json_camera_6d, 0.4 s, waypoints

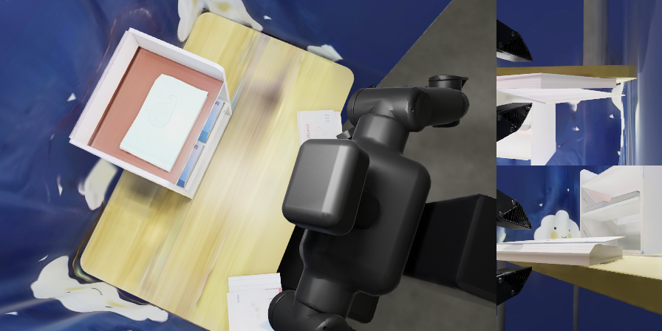R 306 -86 1314, -91 40 -7, 0 17 99, 48. L 103 453 1218, -88 -46 9, 0 -18 -98, 54. Camera 1287, 0 -18 -98
{"right": {"position": [0.306, -0.086, 1.314], "rotation": [-0.411, -0.898, 0.154, -0.003, 0.171, 0.985], "gripper": 0.048}, "left": {"position": [0.103, 0.453, 1.218], "rotation": [-0.470, 0.868, -0.157, -0.002, -0.179, -0.984], "gripper": 0.054}}

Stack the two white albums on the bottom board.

{"right": {"position": [0.299, -0.082, 1.312], "rotation": [-0.405, -0.901, 0.155, -0.005, 0.171, 0.985], "gripper": 0.004}, "left": {"position": [0.084, 0.441, 1.218], "rotation": [-0.471, 0.867, -0.160, 0.001, -0.181, -0.984], "gripper": 0.005}}
